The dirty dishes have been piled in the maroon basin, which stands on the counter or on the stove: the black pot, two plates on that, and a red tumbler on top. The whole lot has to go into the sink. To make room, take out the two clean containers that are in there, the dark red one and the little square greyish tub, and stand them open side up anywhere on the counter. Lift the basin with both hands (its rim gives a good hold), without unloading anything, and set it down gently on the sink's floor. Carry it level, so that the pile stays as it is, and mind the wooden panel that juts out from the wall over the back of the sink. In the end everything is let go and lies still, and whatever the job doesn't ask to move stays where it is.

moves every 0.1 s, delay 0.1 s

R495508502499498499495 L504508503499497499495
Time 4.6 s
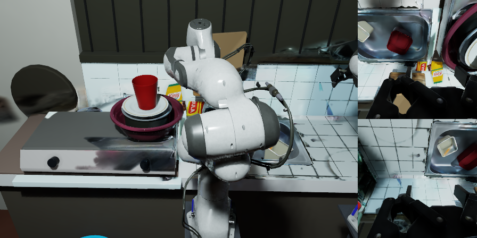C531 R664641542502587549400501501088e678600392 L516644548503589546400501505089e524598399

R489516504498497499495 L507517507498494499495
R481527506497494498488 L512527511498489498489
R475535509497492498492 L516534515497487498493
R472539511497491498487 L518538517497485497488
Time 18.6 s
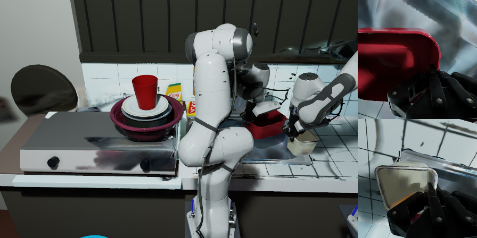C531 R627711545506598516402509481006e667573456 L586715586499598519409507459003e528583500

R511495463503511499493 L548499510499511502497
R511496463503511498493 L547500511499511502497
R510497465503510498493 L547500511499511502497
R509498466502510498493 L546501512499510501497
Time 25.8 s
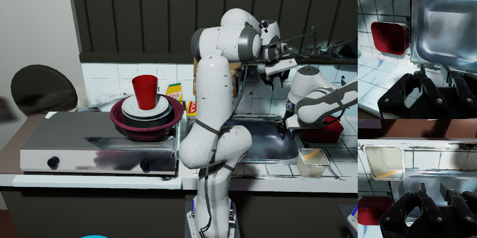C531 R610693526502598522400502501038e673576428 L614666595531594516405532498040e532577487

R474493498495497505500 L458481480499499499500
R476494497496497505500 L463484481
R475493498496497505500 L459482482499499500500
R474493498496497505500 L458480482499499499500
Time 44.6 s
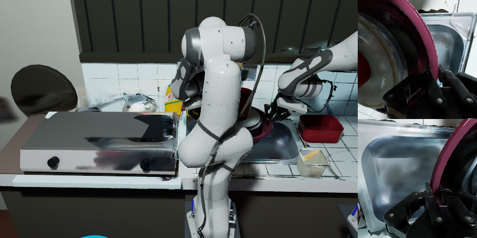C531 R606706572471595507405470503019e669578483 L530705574530595502405530502020e525574477

R509521535501501503490 L511525541505500502490
R506521536501501503490 L508525542504500502490
R503525533501501503490 L505528539504499502490
R501528530 L503532535504499502490
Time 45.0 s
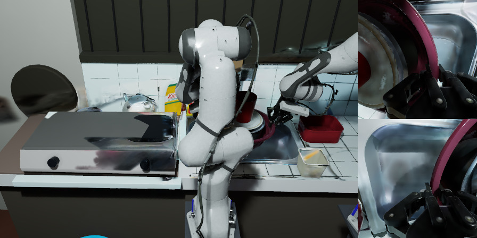C531 R611713578470595507405470503019e670582491 L535712580530595502405530503020e523577487

R498532525 L500536530504500502490
R496534521 L498538526504500503490
R495535518 L496539524504500503490
R494535517 L495539522505500503490
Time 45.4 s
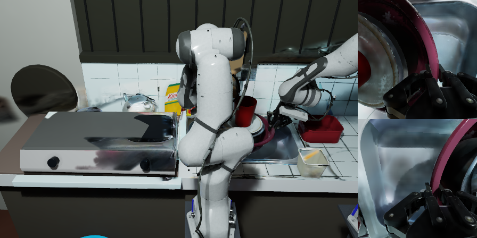C531 R613723583469595507405469503019e671587499 L537721584530595502405530502020e521581496

R493533516 L495538521505500503490
R493530515 L494535521505501502490
R493522514 L494528520505501502490
R493518513 L495523519505501502490
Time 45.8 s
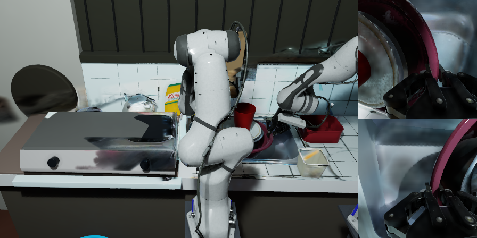C531 R613733584469595506405468504019e671592507 L537731586530595502405530501020e519585504

R493515512 L495519518505501502490
R493510510 L495514516506501503490
R493509509 L495513515506501503490
R494508508 L495512514506501503490
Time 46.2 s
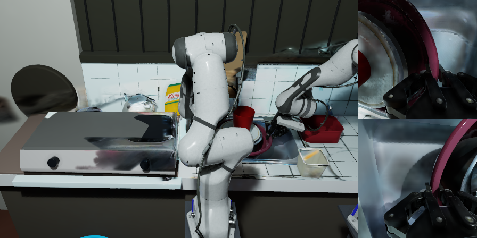C531 R613738586468595507405468504019e671596510 L537736587530595502405530501020e518589508

R494508507 L495512514505502502490
R494508507 L496513513505502502490
R495509507 L496514513505502502490
R494509507 L496513513505502502490
